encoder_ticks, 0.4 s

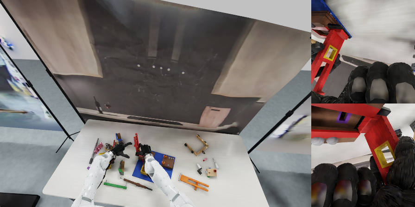R joints -65 -92 45 -62 -49 17 -7, 545 124 86, 17 83 -53, -98 19 0, 42, tips -13 -113 187, -13 -171 185, -4 -125 121, 9 -127 110, 20 -126 100. L joints 76 -58 -76 -71 41 -30 -11, 522 217 90, 0 -84 -55, 100 0 -1, 94, tips -38 82 190, -36 203 190, 1 125 124, 13 124 111, 23 124 101. Camera -57 -39 1274, 71 3 -71, 5 -100 1
1304,1000,2559,1345,1491,2238,1970,42,-13,-113,187,-13,-171,185,-4,-125,121,9,-127,110,20,-126,100,2918,1390,1185,1243,2515,1702,1927,94,-38,82,190,-36,203,190,1,125,124,13,124,111,23,124,101

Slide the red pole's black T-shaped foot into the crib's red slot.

1300,1008,2558,1331,1490,2242,1975,0,-13,-114,187,-14,-172,186,-4,-125,121,9,-127,110,20,-126,100,2918,1390,1185,1243,2515,1702,1927,94,-38,82,190,-36,203,190,1,125,124,13,124,111,23,124,101
